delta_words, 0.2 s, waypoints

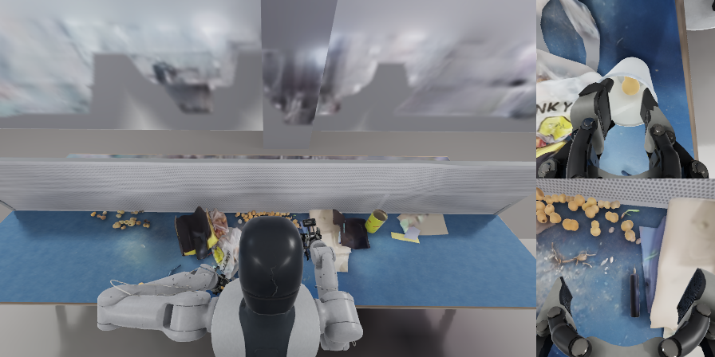R 229 1089 559, -14 57 81, 99 2 15, 121. L -238 1217 295, 22 97 9, -34 16 -92, 28. Camera 1295, 0 75 67, 100 0 0

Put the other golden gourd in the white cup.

L right 0 open 2
